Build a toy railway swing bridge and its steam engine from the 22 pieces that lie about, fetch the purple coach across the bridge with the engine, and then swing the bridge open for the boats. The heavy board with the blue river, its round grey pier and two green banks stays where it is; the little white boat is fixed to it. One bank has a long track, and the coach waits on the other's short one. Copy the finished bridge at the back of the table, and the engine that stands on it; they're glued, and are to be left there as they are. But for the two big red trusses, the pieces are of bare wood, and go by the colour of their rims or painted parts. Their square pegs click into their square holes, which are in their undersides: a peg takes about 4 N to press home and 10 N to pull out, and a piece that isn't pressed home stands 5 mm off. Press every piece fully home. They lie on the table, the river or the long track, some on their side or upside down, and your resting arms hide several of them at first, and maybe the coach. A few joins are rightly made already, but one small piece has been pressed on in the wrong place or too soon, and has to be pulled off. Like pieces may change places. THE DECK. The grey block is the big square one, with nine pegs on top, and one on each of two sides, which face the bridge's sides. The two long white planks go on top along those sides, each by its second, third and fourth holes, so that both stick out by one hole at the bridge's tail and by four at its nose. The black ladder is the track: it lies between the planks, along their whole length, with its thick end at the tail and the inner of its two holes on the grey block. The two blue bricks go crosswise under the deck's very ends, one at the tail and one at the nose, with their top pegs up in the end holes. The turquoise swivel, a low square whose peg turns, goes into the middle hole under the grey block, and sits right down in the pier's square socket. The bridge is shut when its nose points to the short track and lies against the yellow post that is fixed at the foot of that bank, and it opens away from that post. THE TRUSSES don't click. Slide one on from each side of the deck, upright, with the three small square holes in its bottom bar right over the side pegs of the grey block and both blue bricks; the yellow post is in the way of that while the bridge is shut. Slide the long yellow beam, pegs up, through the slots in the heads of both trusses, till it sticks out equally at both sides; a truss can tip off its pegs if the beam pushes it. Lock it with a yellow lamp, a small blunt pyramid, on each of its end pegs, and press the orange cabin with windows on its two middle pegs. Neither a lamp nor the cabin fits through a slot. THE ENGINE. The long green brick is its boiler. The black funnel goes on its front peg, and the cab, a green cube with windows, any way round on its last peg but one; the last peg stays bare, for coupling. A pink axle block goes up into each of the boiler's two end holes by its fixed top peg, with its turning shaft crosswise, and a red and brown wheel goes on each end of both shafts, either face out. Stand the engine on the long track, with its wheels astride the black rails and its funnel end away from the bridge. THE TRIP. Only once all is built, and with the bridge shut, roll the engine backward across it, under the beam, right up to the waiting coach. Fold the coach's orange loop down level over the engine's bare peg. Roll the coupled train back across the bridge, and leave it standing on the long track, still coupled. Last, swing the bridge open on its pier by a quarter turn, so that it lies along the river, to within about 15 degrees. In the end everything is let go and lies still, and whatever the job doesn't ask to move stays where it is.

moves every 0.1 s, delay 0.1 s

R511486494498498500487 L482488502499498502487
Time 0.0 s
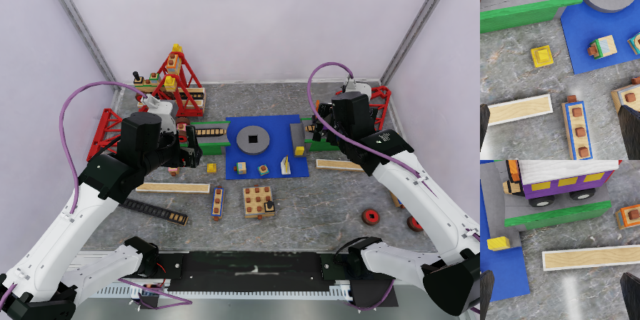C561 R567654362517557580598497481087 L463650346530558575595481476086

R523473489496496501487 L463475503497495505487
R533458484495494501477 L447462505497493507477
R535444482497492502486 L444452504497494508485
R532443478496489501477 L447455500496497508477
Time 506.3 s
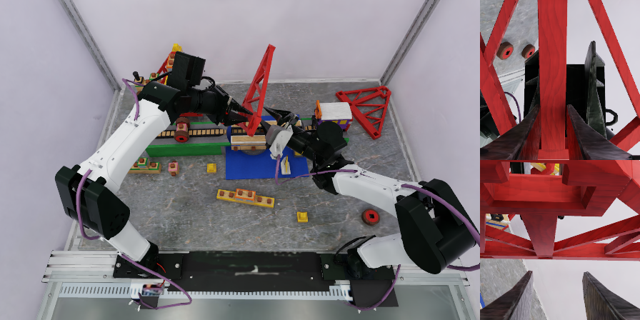C561 R513644369417487554542423547033 L506640364574560532543422547016

R486502510
R488498508
R487496509
R489497508
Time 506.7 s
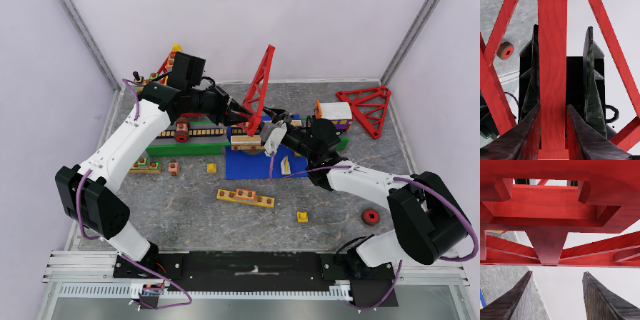C561 R510645371417488554542423548033 L506640364574560532543422547016

R489500508
R489499508
R488498508
R489498506
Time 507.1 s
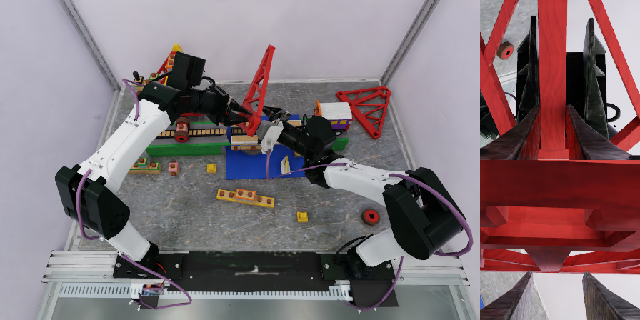C561 R508645373417489554542423548033 L506640364574560532543422547016

R492498504
R494498503
R494498503
R495498503
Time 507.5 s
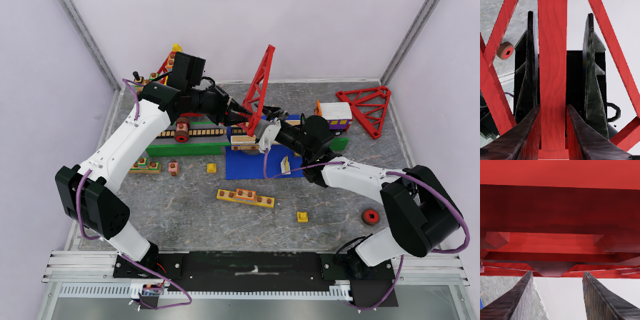C561 R507645373417489554542423548033 L506640364574560532543422547016

R495498503
R495497503
R497496502
R499495501
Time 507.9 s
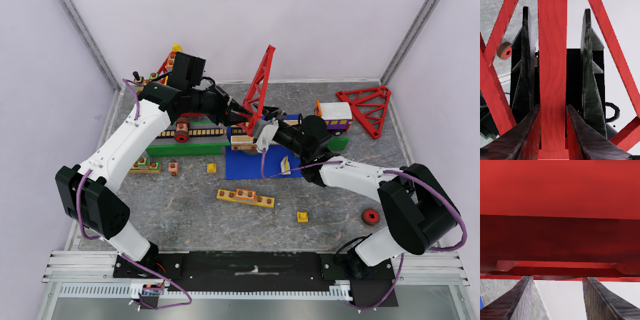C561 R506646374417489554542423548033 L506640364573560532543423547016

R500496500
R500497500
R500497500
R500497500
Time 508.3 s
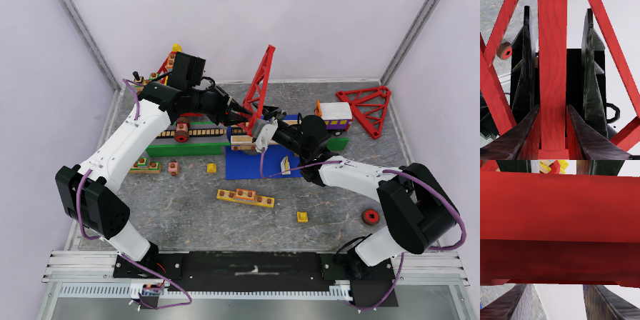C561 R506645374417489555542423548033 L506640364574560532543422547016

R500498500
R500498500
hold
hold
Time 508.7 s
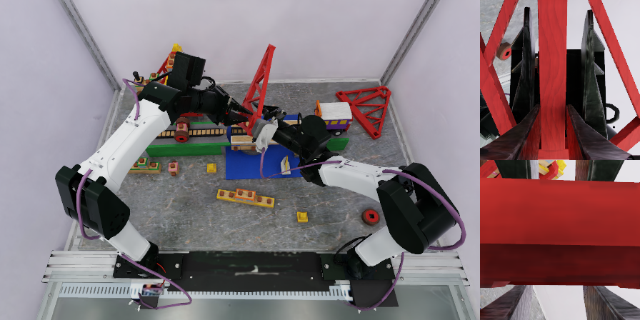C561 R506645374417488555542423547033 L506640365574559532542422546016

hold
R500500500
R499501500
R499502499
R499503499499499501500
R499503499499499501473
R500503499499499500473
R500504499498499500481
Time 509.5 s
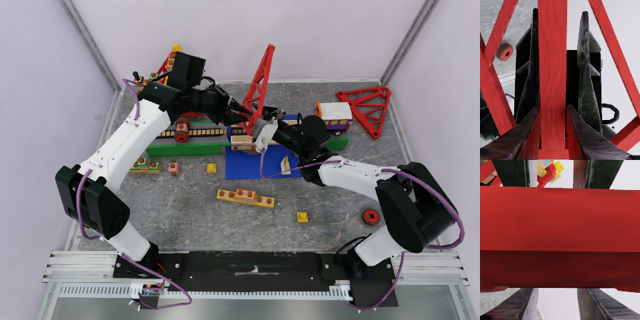C561 R505645374417487554543422546020 L506640365574559533542422546016

R501503499498500500491 L500501498
R501503499499500500491 L499501498
R501503499499500500491 L499501498
R501503499 L500501498
R501503499 L500501498
R501503499 L500501498
R501503499 L500501498
R501503499
R501503499
R501503499
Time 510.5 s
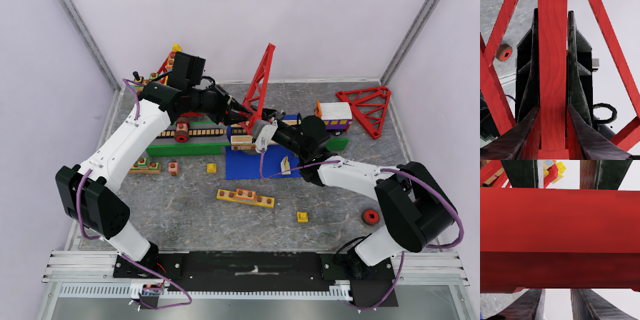C561 R505645374417487554543423547016 L506640365574559533542422546016

hold
hold
hold
hold
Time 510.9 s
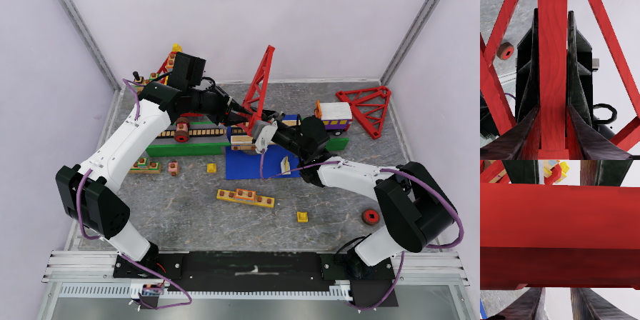C561 R505646374417487554543423548016 L506640364573560532543423547016

L500498501
hold
L500498500
L500498501
L500498501
L500498501
L500498501
L501498500
L501498500
L501498500
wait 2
L500498501
hold
L500499500500500500508
L500500500
L500501500500500500514
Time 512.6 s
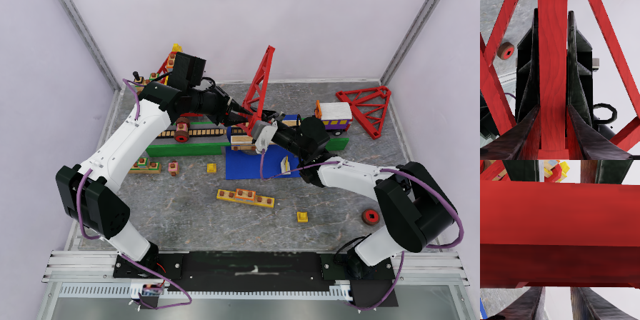C561 R505646374417487554543423548016 L506641364573560532543423547016

L500501500500500500514
L500501501500500500511
L499502502
L499502503
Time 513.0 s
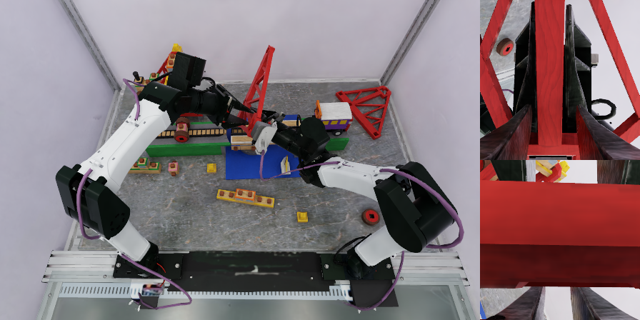C561 R505646374417488554542422547016 L507640364574559531543423547029

L499502503
L492497501
L485492499500498501500
R500498501 L472481492
R499498501 L459470486
L465470486
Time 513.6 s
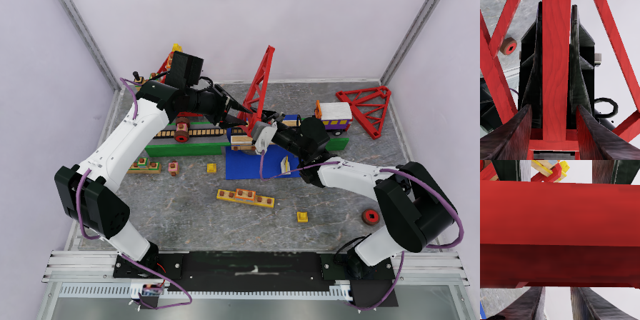C561 R505646374417488554542422547016 L503640364573561530543424548029

R499498500 L477475485
L491485485
R500498501 L496495489
R500498501 L497497492
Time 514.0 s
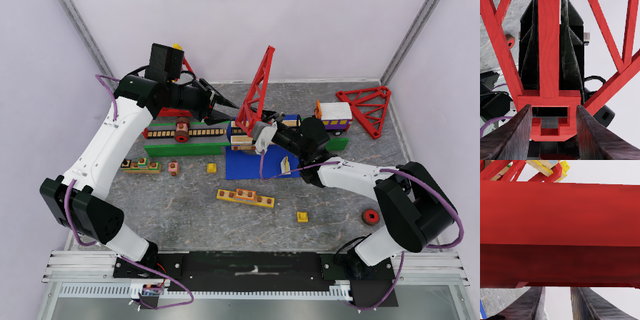C561 R505646374417488554542423548016 L497633362573560532542423547029

R500498501 L498496494
R499497500 L498496495
R500497501 L498495496
R500497501 L498495497
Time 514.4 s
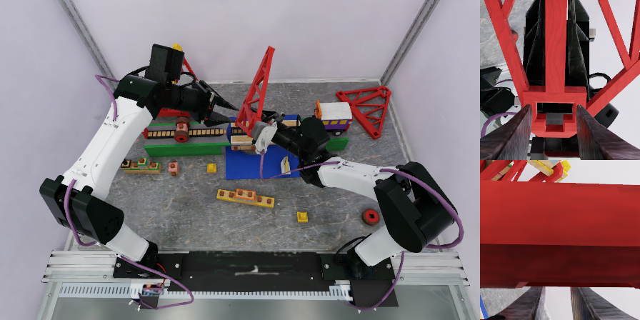C561 R505647374417488554542423548016 L496634361573561531543424548029

R500497501 L499497499
R499497500
R499497500 L500502502
L500502502
